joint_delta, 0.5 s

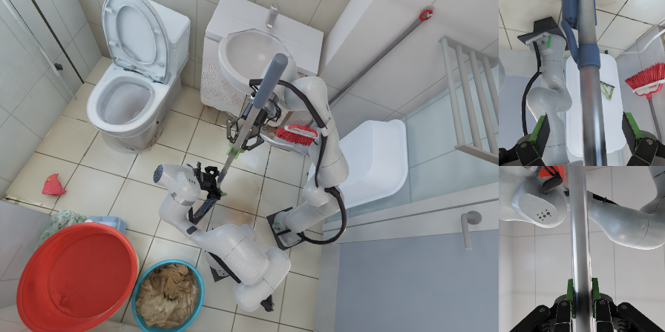R joints 13 4 13 -60 74 66 110, 268 198 939, -61 69 -40, -74 -67 -1, 21. L joints 13 -37 13 -137 -34 72 -56, 265 176 568, -18 -74 -64, 97 -24 1, 88. Camera 27 414 1599, 26 -34 -90, -37 -90 24

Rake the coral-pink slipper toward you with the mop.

R499495499494498502498479 L499509501507501497503500
